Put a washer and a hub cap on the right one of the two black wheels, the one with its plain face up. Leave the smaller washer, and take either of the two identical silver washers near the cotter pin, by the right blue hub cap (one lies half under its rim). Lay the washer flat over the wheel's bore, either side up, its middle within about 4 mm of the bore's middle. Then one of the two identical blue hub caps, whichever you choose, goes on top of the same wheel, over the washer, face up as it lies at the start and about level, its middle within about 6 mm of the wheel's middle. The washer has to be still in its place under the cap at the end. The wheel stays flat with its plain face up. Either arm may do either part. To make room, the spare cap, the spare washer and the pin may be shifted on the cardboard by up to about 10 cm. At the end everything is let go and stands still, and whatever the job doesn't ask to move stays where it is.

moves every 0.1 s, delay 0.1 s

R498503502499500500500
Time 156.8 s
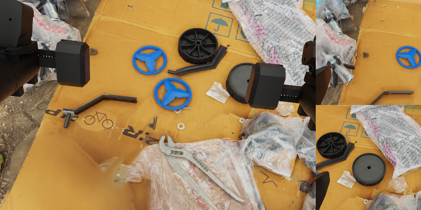C565 R561607312506565575600501491087 L455602326511562578599501485086

R493510507495498501500
R485521514490496503500
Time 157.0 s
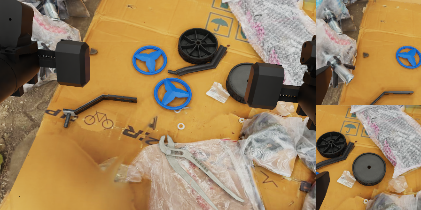C565 R561608313506567574600501491087 L455602326511562578599501485086

R478533518485495504500
R470542520482494504500
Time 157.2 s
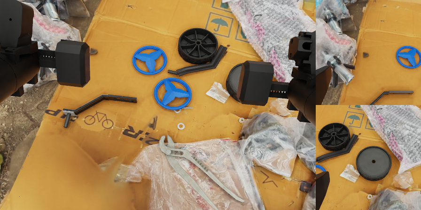C565 R557613316503573569600502494087 L455602326511562578599501485086

R464551519478493503500
R459557517476493502500
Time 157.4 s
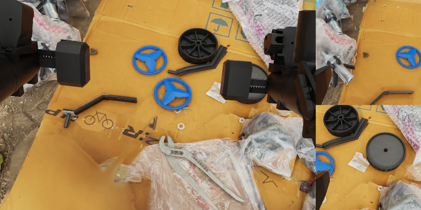C565 R551622319498581558600504498087 L455602326511562578599501485086

R457561511475493501500
R456563505475493500500
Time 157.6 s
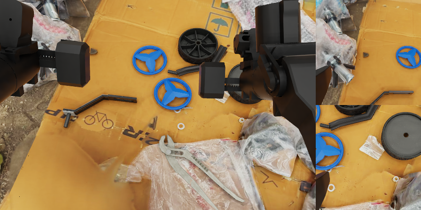C565 R542634322494590543600505502087 L455602326511562578599501485086

R457561499475493499500
R461558494477494497500
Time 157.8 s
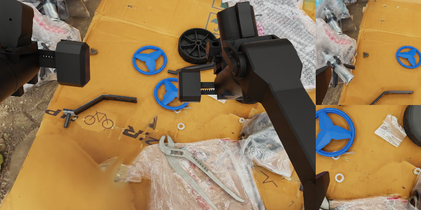C565 R532650322493597521600505507087 L455602326511562578599501485086

R466551491480495496500
R473543489483496496500
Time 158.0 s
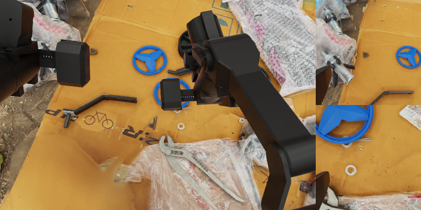C565 R526658320495599510599504510087 L455602326511562578599501485086

R480532490488497497500
R489519494493498498500
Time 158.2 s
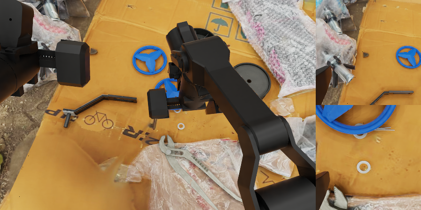C565 R521666318497600499599503512087 L455602326511562578599501485086

R495507498497499499500
hold
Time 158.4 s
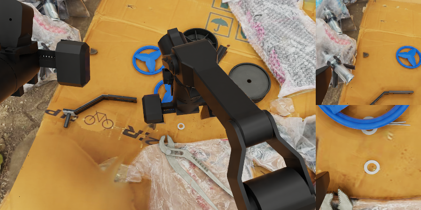C565 R519669316499600494599502513087 L455602326511562578599501485086

hold
hold
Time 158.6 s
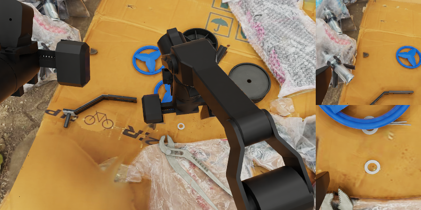C565 R519669316499600494599502513087 L455602326511562578599501485086

hold
R500501500500500500460
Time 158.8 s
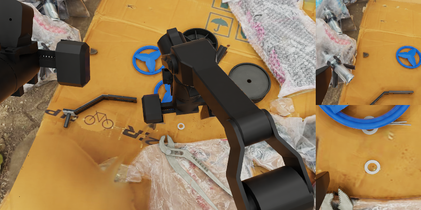C565 R519669316499600494599502513087 L455602326511562578599501485086

R499503499500500500460
R499505498500500500460
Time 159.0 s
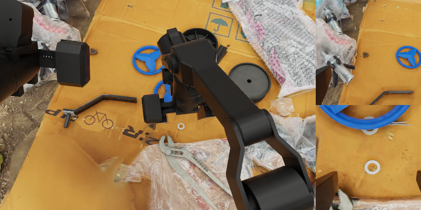C565 R519670316499600494599502513050 L455602326511562578599501485086

R499504498500500500479
R499504498
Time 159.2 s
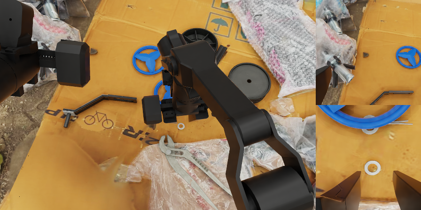C565 R519671316499600494599502513029 L455602326511562578599501485086

R499504498
R500504499
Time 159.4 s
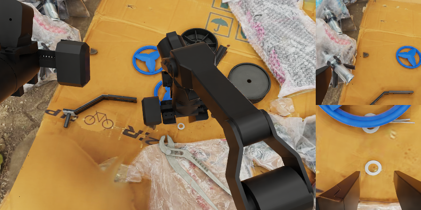C565 R519672316499600494599502513029 L455602326511562578599501485086

R500503499
R500503499
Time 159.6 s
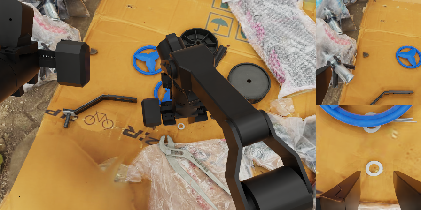C565 R519672315499600494599502513029 L455602326511562578599501485086

R499504499
R499504499
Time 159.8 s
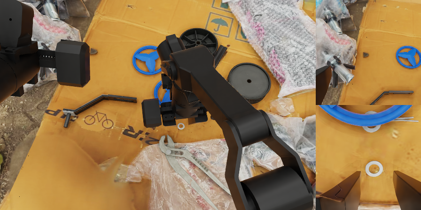C565 R519673315499600494599502513029 L455602326511562578599501485086

R500503499
R500505498
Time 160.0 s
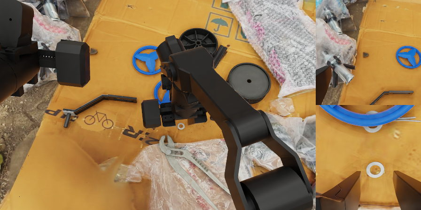C565 R519674315499600494599502513029 L455602326511562578599501485086

R500504499
R500504499
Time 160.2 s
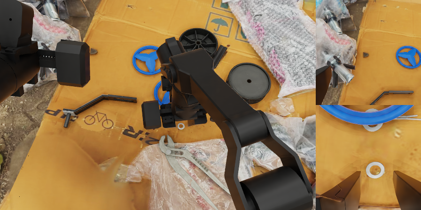C565 R519674315499600494599502513029 L455602326511562578599501485086

R499504500
R500505499
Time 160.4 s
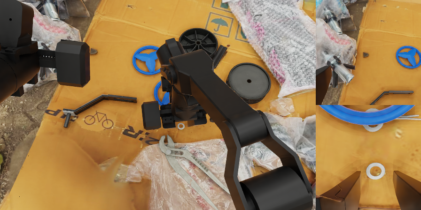C565 R519675315499600494599502513029 L455602326511562578599501485086

R500505500
R500503500
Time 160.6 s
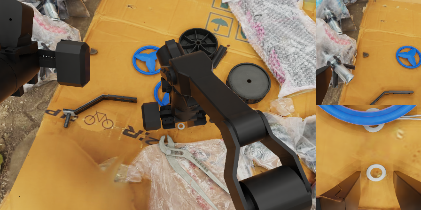C565 R519676315499600494599502513029 L455602326511562578599501485086

R500503500
R500504500
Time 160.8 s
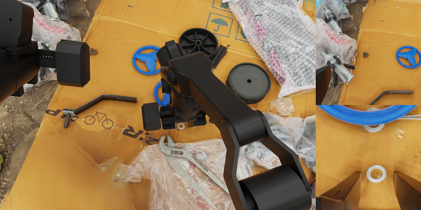C565 R519676315499600494599502513029 L455602326511562578599501485086

R500500500
R500500500
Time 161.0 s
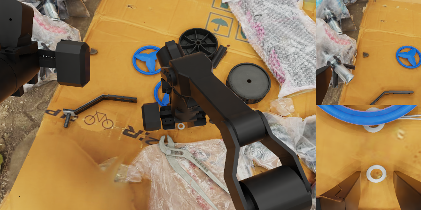C565 R519676315499600494599502513029 L455602326511562578599501485086

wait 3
R500501500
R500501500500500500483
R500501500500500500483
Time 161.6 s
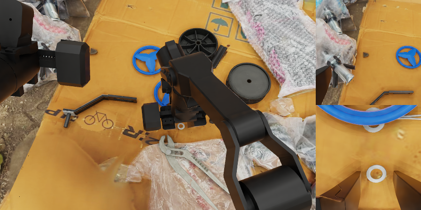C565 R518676314498600494599503513018 L455602326511562578599501485086

R500501500500500500495
hold
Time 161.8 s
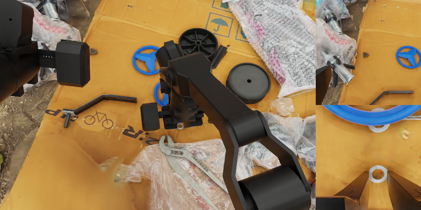C565 R518676314498600494599503513015 L455602326511562578599501485086

hold
hold
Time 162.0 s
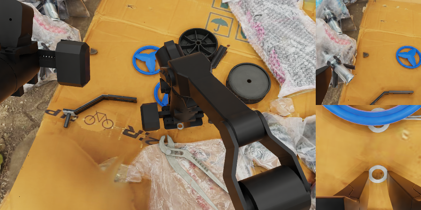C565 R518676314498600494599503513015 L455602326511562578599501485086

R502490501
R504481501
R514467509
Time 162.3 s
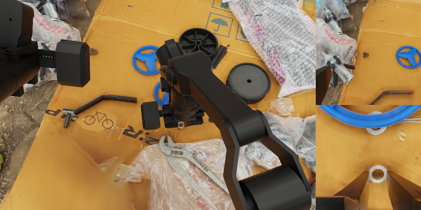C565 R519673315499600494599502513015 L455602326511562578599501485086

R523460515
R517474511
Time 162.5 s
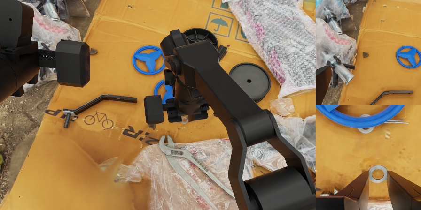C565 R522668317498600494599502513015 L455602326511562578599501485086

R506491504
R499501500
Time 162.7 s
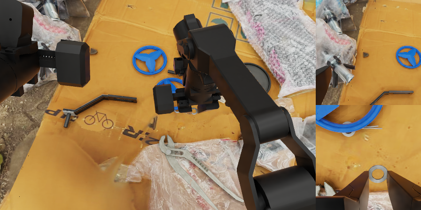C565 R525663319499600494599502513015 L455602326511562578599501485086

hold
hold
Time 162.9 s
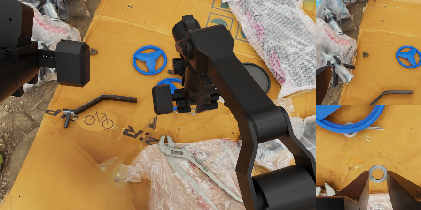C565 R525663319499600494599502513015 L455602326511562578599501485086

hold
R506499507501502500500
R525498526503505501500
R550499545506509501500
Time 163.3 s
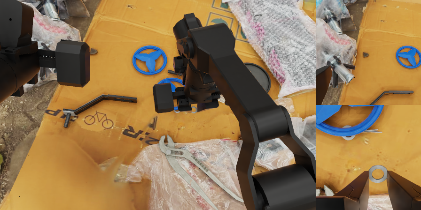C565 R528663323498600496599503510015 L455602326511562578599501485086

R571501554507511500500
R581502550507512500500
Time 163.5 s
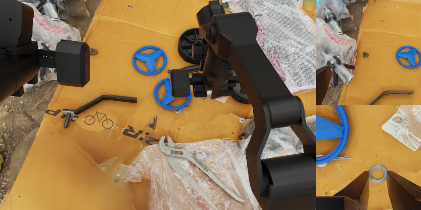C565 R538663331497600500600503504015 L455602326511562578599501485086

R576502537507510499500
R553502520504507499500
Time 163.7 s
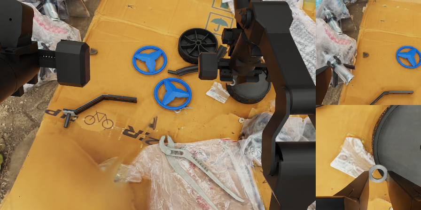C565 R554664341497600505600503496015 L455602326511562578599501485086

R521502508502503500500
R503500502
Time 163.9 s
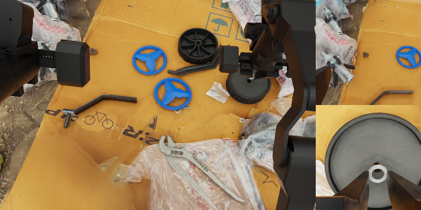C565 R563665344498600507600502492015 L455602326511562578599501485086

hold
hold
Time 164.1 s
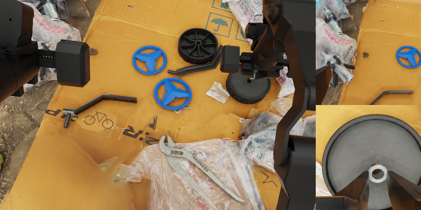C565 R564665344498600508600503492015 L455602326511562578599501485086

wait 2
R500502500
R499504499
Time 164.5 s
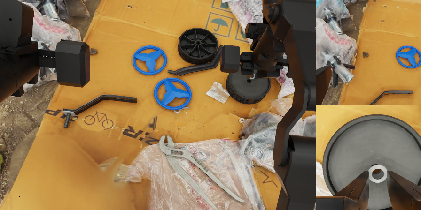C565 R563665344498600508600503492015 L455602326511562578599501485086

R499505499
R499503499
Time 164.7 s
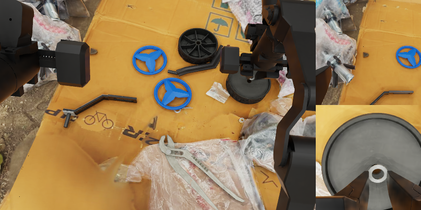C565 R563666344498600507600503492015 L455602326511562578599501485086

R500503500
R499504500
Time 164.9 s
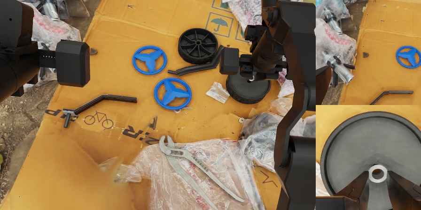C565 R563667344498600508600503492015 L455602326511562578599501485086

R499504499
R499504499
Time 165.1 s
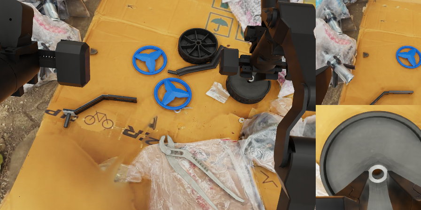C565 R563668343498600507600503492015 L455602326511562578599501485086

R500503500
R500504500
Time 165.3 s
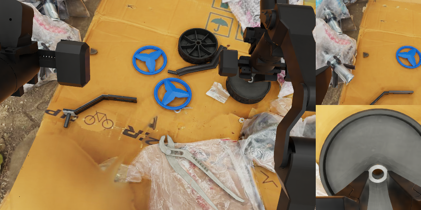C565 R563668343498600508600503492015 L455602326511562578599501485086

R500503500
R500503500
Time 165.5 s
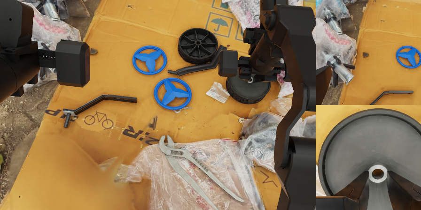C565 R563668343498600508600503492015 L455602326511562578599501485086

R500500500
R500500500
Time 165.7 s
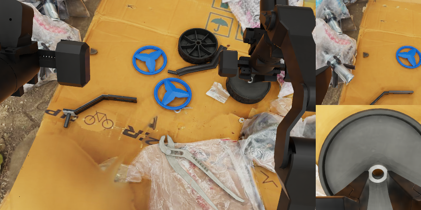C565 R563668343498600508600503492015 L455602326511562578599501485086

hold
hold
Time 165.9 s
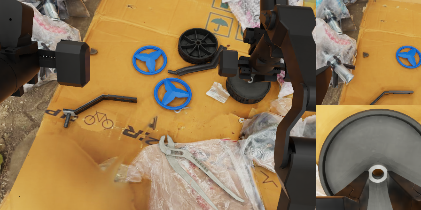C565 R563668343498600508600503492015 L455602326511562578599501485086

hold
R500499500
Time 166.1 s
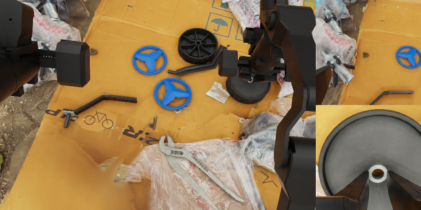C565 R563668344498600508600503492015 L455602326511562578599501485086

R500499500500500500509
R500500500500500500509
R500500500500500500506
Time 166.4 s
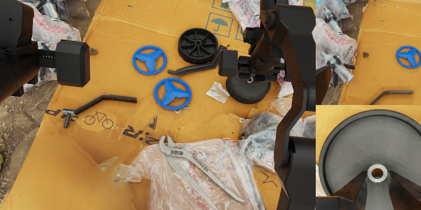C565 R563668344498600508600503492022 L455602326511562578599501485086

hold
hold
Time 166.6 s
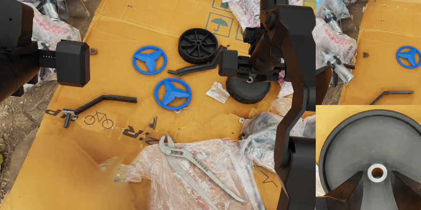C565 R563668344498600508600503492025 L455602326511562578599501485086

hold
R499493500506500499540
R498486499511500499540
